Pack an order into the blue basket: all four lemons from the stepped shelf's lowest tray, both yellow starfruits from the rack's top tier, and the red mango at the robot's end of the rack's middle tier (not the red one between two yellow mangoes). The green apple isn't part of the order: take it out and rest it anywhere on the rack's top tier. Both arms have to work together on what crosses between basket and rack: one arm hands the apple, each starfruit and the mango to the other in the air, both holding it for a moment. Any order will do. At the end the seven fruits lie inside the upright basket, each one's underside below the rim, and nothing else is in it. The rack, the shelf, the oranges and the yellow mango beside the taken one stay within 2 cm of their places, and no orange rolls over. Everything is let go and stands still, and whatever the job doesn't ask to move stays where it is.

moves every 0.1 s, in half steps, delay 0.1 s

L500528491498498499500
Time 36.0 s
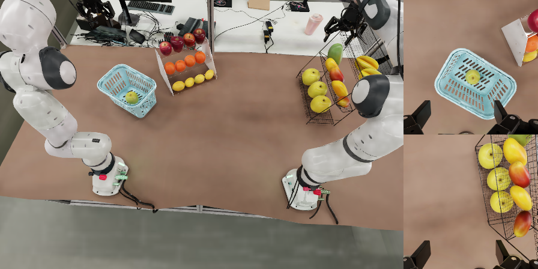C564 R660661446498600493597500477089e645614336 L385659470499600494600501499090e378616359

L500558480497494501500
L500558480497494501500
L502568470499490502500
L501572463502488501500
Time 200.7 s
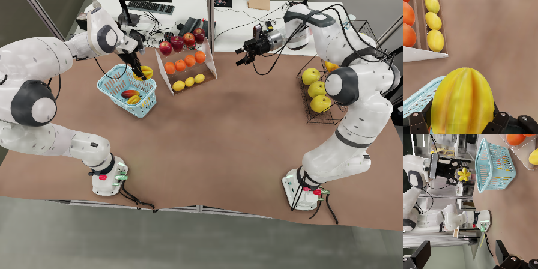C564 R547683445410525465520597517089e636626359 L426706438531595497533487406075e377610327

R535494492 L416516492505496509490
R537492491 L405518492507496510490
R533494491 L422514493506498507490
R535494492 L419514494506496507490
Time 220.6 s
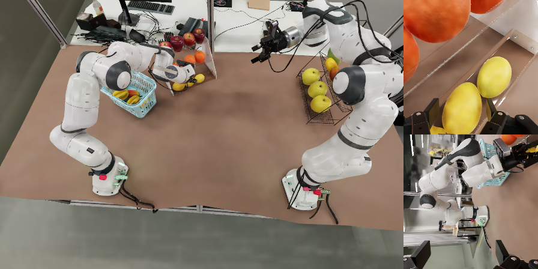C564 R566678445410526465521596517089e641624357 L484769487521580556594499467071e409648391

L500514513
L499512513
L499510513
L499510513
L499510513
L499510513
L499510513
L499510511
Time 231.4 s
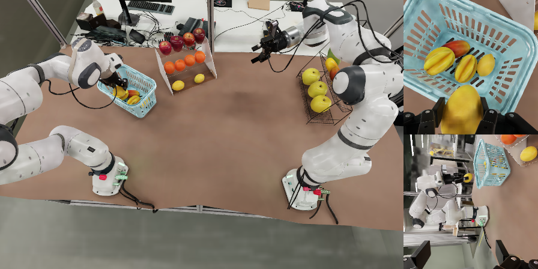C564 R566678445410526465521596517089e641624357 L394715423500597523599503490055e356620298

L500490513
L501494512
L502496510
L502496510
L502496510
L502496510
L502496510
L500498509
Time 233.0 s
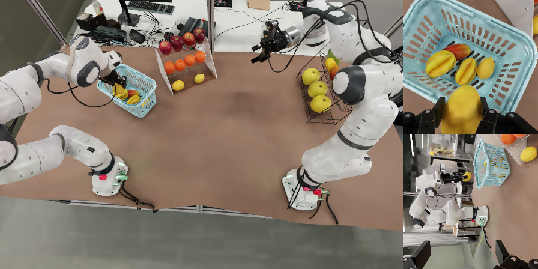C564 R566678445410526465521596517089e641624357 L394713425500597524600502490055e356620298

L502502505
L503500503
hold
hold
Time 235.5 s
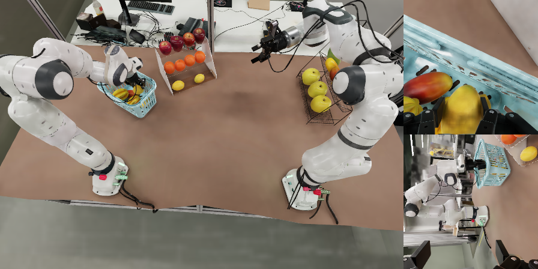C564 R566678445410526465521596517089e641624357 L406750453504598520599499488055e381613351

L503532499
L503524497
L503520497
L506518496
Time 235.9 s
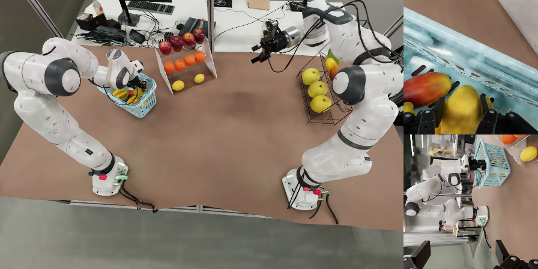C564 R566678445410526465521596517089e641624357 L405755453503598520599499488055e384615355

L506518496
L507520494
L507520494
L507514494
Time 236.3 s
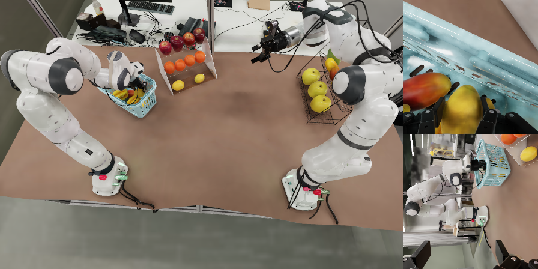C564 R566678445410526465521596517089e641624357 L405758453503598520599499488055e385615357

L506508496
L506502496
L506500496
L506498496
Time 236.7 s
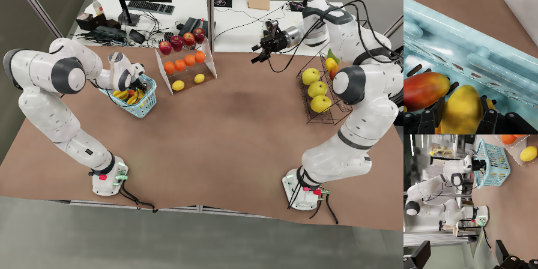C564 R566678445410526465521596517089e641624357 L405759453503598520599499488055e386616358

L506498496
L504498495
L504498495
L504498495
L504498495
L504498495
L504498495
L502500496
L500500496
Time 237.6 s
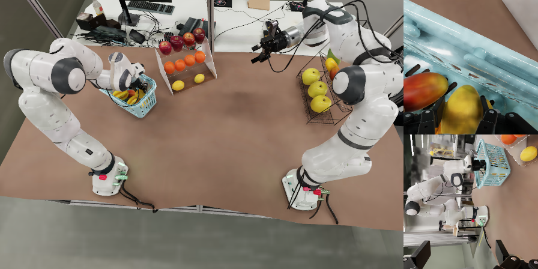C564 R566678445410526465521596517089e641624357 L406759453504598520599498489055e386616358

L497500497
L497500497
L497500497500500500516
L497500497500500500516
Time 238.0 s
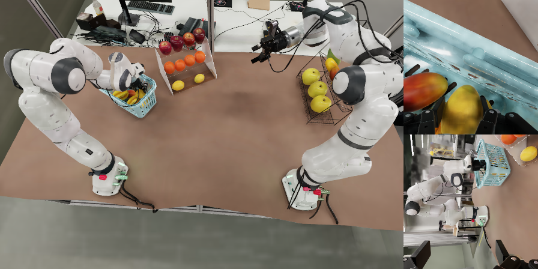C564 R566678445410526465521596517089e641624357 L406759453504598520599498489055e386616358

L497500497500500500516
L497500497500500500510
L497500497
L497500497
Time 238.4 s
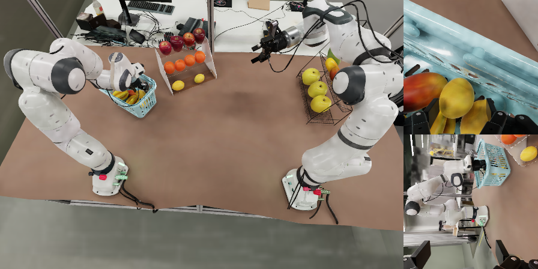C564 R566678445410526465521596517089e641624357 L406759453504598520599498489071e386616358

L497500497
L498500495
L500500496
L500498496
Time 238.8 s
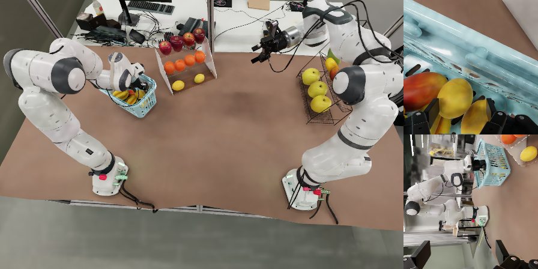C564 R566678445410526465521596517089e641624357 L406759453504598520599498489071e385616358

hold
L499466497
L499432497
L500392496
L497360492
L502340495498494499500
L507334494497492501500
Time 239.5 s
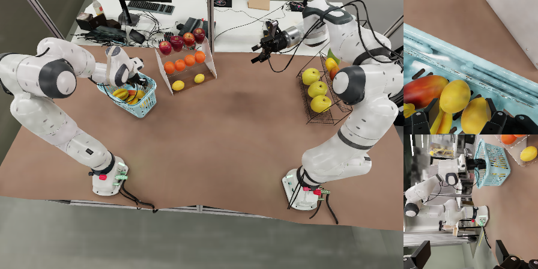C564 R566678445410526465521596517089e641624357 L407747454505598521599498486071e381613350

L530368502497490503500
L550404512496488505500
L565438521496486505500
L549468518495488506500
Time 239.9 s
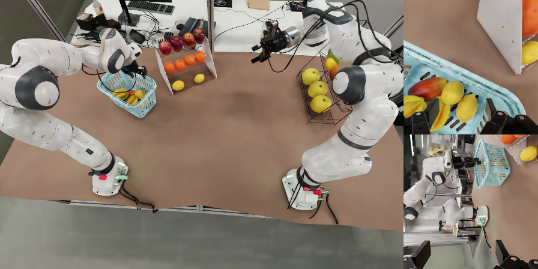C564 R566678445410526465521596517089e641624357 L413727455506597522599496488071e376611340

L554486527497488507500
L561496534497486507500
L573498542497486507500
L559500535497488507500
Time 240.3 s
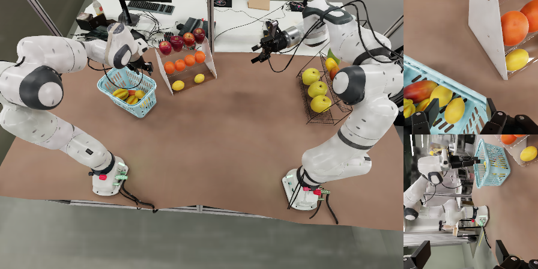C564 R566678445410526465521596517089e641624357 L422724458505597522600496492071e378611342

L561504539497488507500
L565508541499488506500
L576510546499486506500
L560508536499488506500
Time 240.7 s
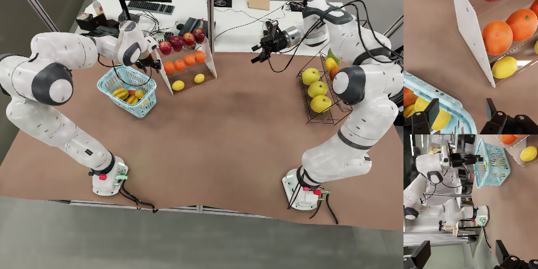C564 R566678445410526465521596517089e641624357 L433724462505597522600496495071e384613348

L564514538499488506500
L566516539499486506500
L575518543501486507500
L558514537501488507500
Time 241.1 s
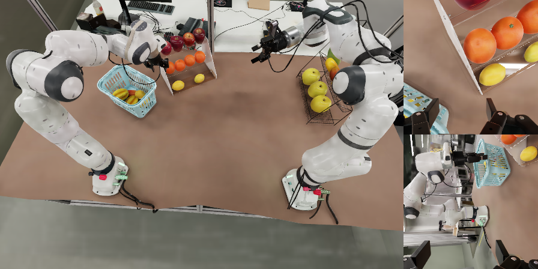C564 R566678445410526465521596517089e641624357 L443726466504597523600496498071e389615354

L562518537501488507500
L565522541502486505500
L575524543502484505500
L560520536502486505500
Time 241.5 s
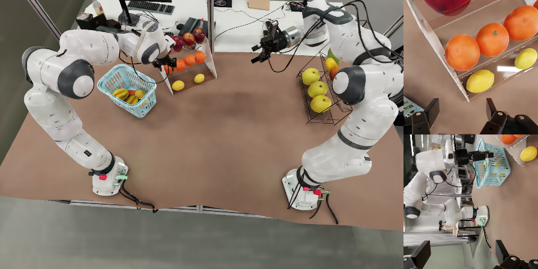C564 R566678445410526465521596517089e641624357 L454728470504597524600496501071e395618360

L564524538502486505500
L568526540502486505500
L575528543502486505500
L559522535502488505500
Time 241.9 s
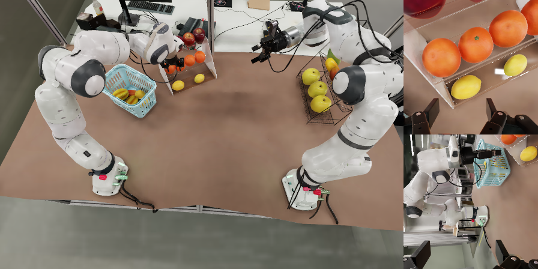C564 R566678445410526465521596517089e641624357 L466733475504597525600495505071e402623366

L562528537504486506500
L566530539505484504500
L576534541505484504500
L559528535505486504500
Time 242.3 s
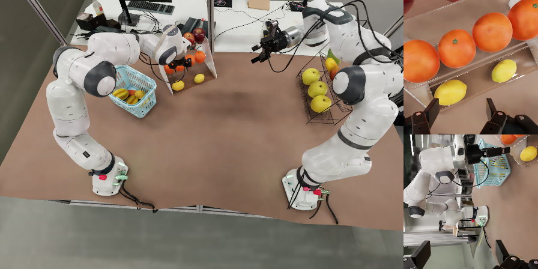C564 R566678445410526465521596517089e641624357 L474736478504596526599494508071e407628370

L560532536505484504500
L564534538505482504500
L572538539505482504500
L557530535505486504500
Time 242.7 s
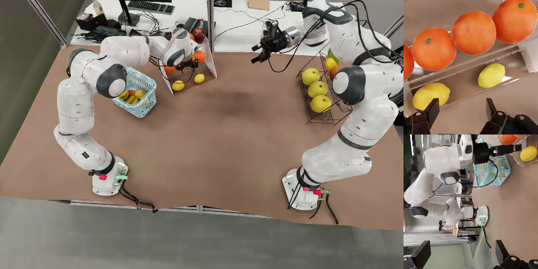C564 R566678445410526465521596517089e641624357 L486742481504596528599492513071e414635375

L559536535506484505500
L556538536506482505500
L556538536508482506500
L552536535508482506500
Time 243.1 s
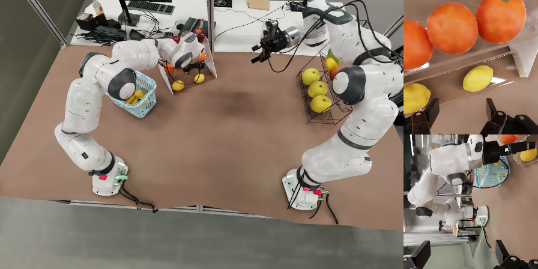C564 R566678445410526465521596517089e641624357 L494747483504596529598491517071e419642378

L537524530508486506500
L520524529506488507500
L506522529506490507500
L498522528506492507500
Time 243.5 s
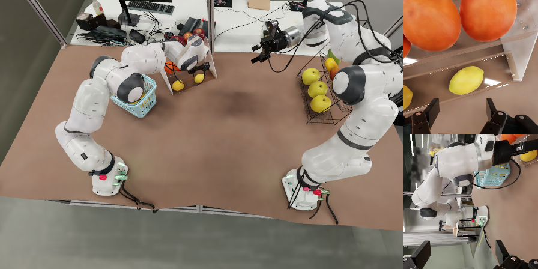C564 R566678445410526465521596517089e641624357 L500752485504595530597490521071e424649380

L497522525506492507500
L499520522504492506500
L499518522504492506500
L499516522505492504500
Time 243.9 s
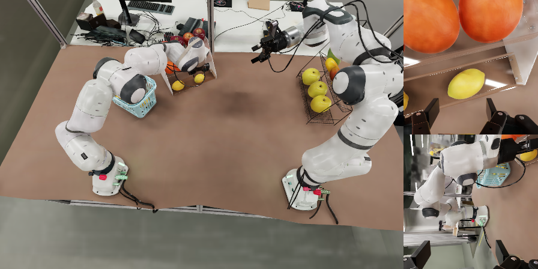C564 R566678445410526465521596517089e641624357 L500756487503595530597491521071e425652382

L499516522505494504500
L498512519505494504500
L499506517505494504500
L500502515505494504500
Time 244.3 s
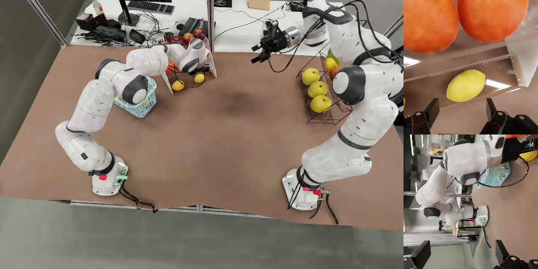C564 R566678445410526465521596517089e641624357 L500758488502595530597491522071e426654383

L500500515505494504500
L498498514505494504500
L498498514505494504500
L496498514505494504500
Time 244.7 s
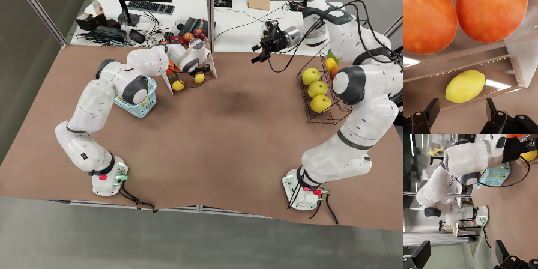C564 R566678445410526465521596517089e641624357 L501758488502595530597491522071e426654383

L497498512505494504500
L497500512505494504500
L497500512505494504500
L497500512505494504500
L497500512505494504500
L497498512505494504500
L497498512505494504500
L499500508503496503500
L498500504
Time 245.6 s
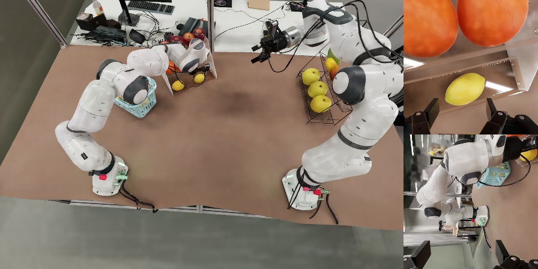C564 R566678445410526465521596517089e641624357 L500758489501595531597491523071e426655383

hold
hold
hold
hold
hold
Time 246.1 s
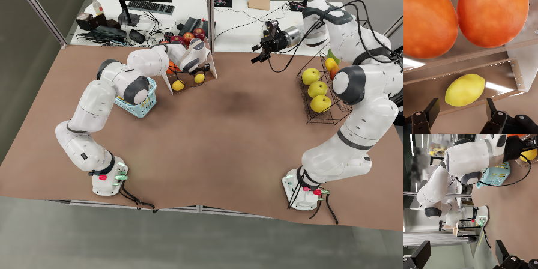C564 R566678445410526465521596517089e641624357 L500758490501595532597491523071e427655383

hold
hold
hold
hold
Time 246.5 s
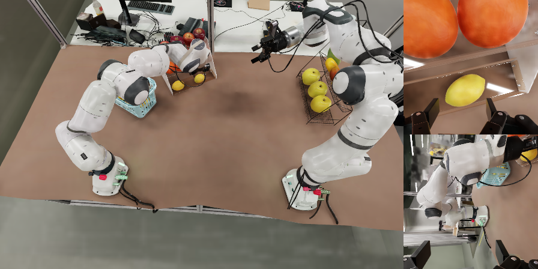C564 R566678445410526465521596517089e641624357 L500758490500595532597492524071e427656383

hold
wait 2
L498524505507498494519
L495548511511498490519
L496548509511498490517
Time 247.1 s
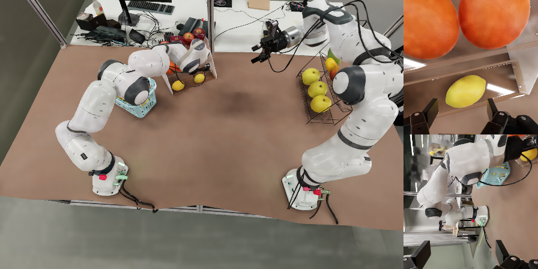C564 R566678445410526465521596517089e641624357 L500759490500594533596491525078e427656383

L496556509508500493507
L498550510505500494500
L501542512505500494500
L504528511504500495500
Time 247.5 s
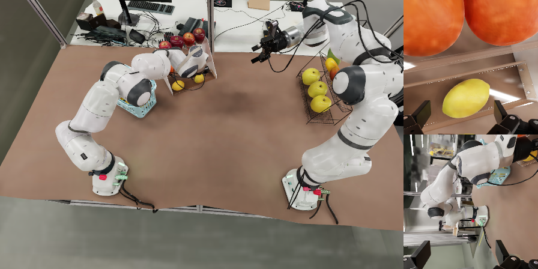C564 R566678445410526465521596517089e641624357 L499768492502593536596488525090e428659384

L505522513504500495500
L506518516504502495500
L508518517504502495500
L508518517
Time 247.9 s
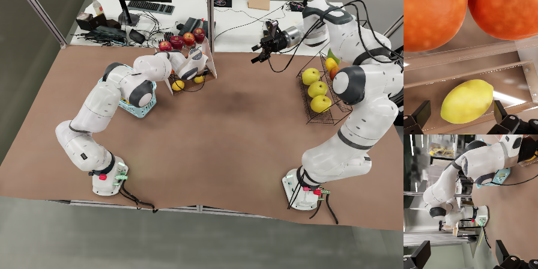C564 R566678445410526465521596517089e641624357 L499772493502593537596488525090e429662385

L508518517
L507518519
L505518518
L505516518
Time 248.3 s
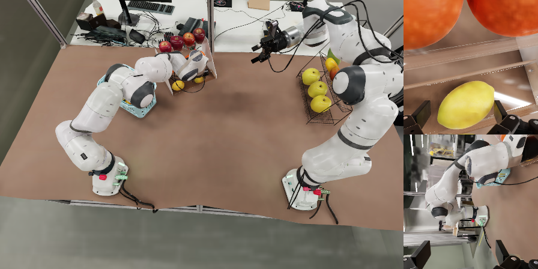C564 R566678445410526465521596517089e641624357 L499774494502593537596488525090e430665386

L504510515
L506504511
L507500510
L507498510
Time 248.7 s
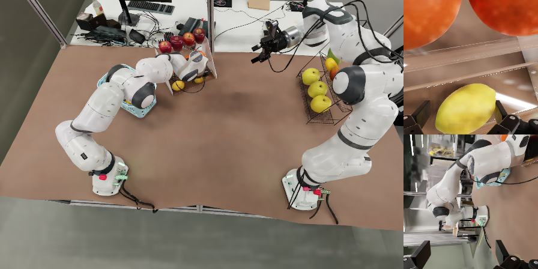C564 R566678445410526465521596517089e641624357 L499776495502593537596488525090e430666386

L505498509
L504500506
L504502506
L504502506
L504500506
L504500506
L504500506
L504500506
L504500506
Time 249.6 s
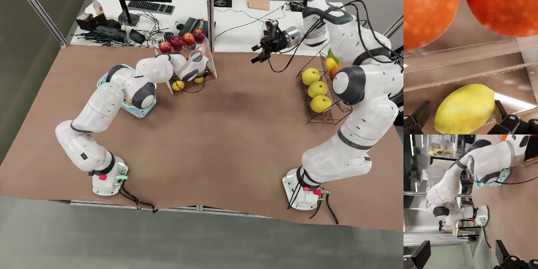C564 R566678445410526465521596517089e641624357 L500776495502593538596488525090e430667387

L502500505
hold
hold
L502502496
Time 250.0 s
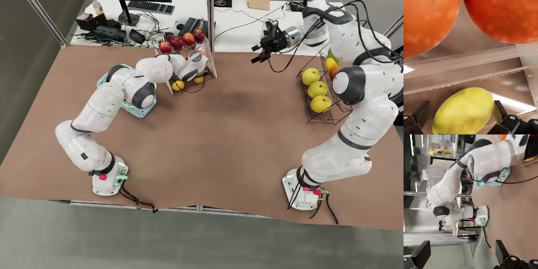C564 R566678445410526465521596517089e641624357 L500776496503592539596486525090e430667387

L502502495
L502500495
L500500496
hold
hold
hold
L500500496
L500500496
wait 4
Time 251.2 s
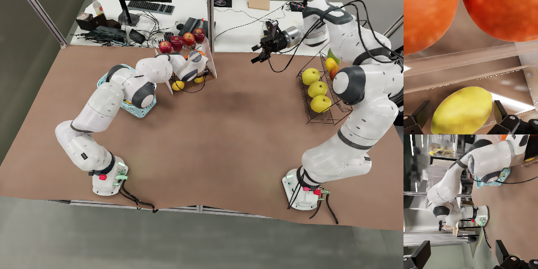C564 R566678445410526465521596517089e641624357 L500776496504592539596485525090e429667387

L498500499498500499460
L498500499498500499460
L498498499498500499460
L499498497500500500460
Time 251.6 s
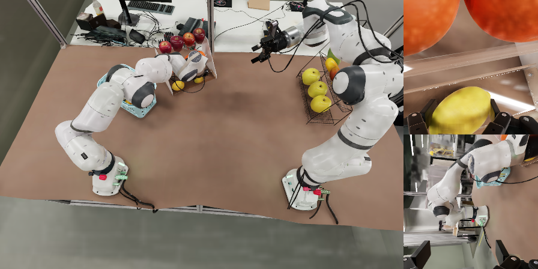C564 R566678445410526465521596517089e641624357 L500776496504592538596485525076e429667387

L499498497499500502460
L499498497499500502460
L499498497499500502460
hold
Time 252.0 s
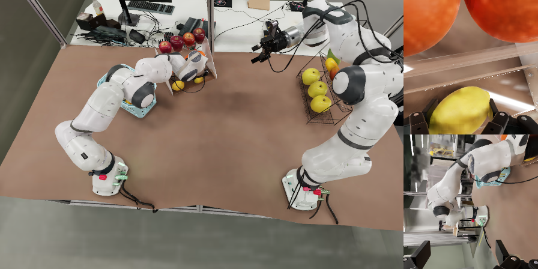C564 R566678445410526465521596517089e641624357 L500776496504592538596485525074e429667387

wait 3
L498484495
L499472493
L498456490
L495444487
L491430481
L488420477
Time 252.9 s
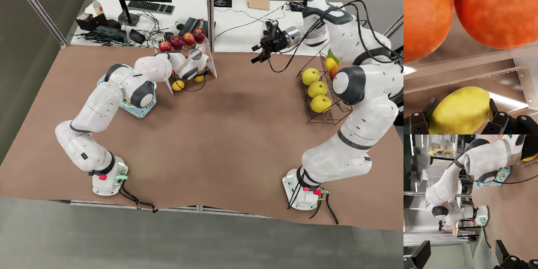C564 R566678445410526465521596517089e641624357 L501771496505592539596485524074e429664386

L486414472
L485412471
L483436475
L483462479
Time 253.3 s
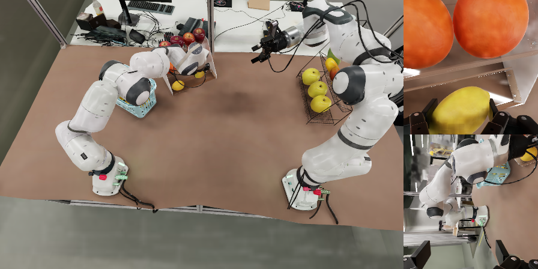C564 R566678445410526465521596517089e641624357 L502760494505592539596485524074e427657384

L485486484
L485498489
L488500492
L492498494
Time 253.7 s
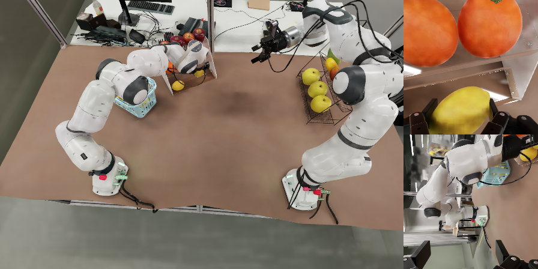C564 R566678445410526465521596517089e641624357 L501757492504592538596485525074e426654382

L493494497
L493492497
L493492497
L493492497
L493492497
L493492497
L493494497
L495494498
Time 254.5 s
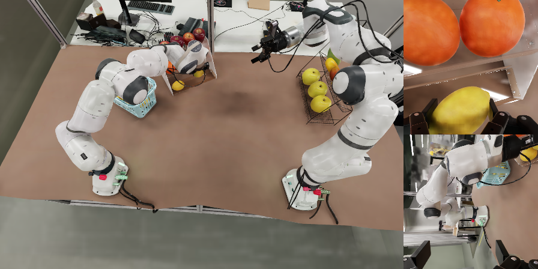C564 R566678445410526465521596517089e641624357 L500757492504593538596486525074e426654382

L496496498
hold
hold
hold
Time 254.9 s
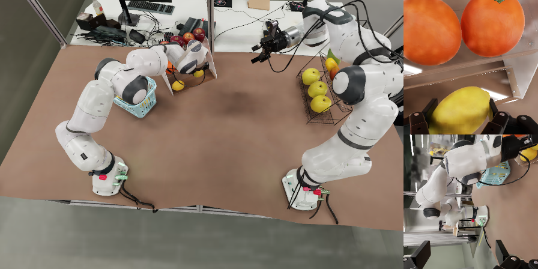C564 R566678445410526465521596517089e641624357 L500756492504593538596486525074e426653382

L477486483497508503490
L458472468492514503490
L455468464492514503490
L443458456490516502490
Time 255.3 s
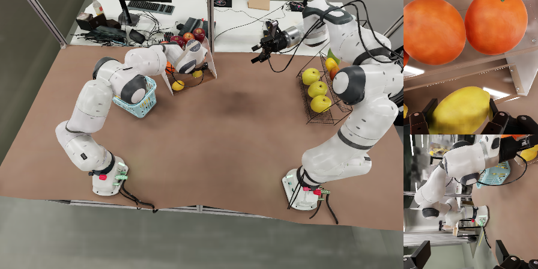C564 R566678445410526465521596517089e641624357 L497755490503593537597488521074e424650381

L437454449488518503490
L432452441486520502490
L450464451488514501490
L450462451487514499490
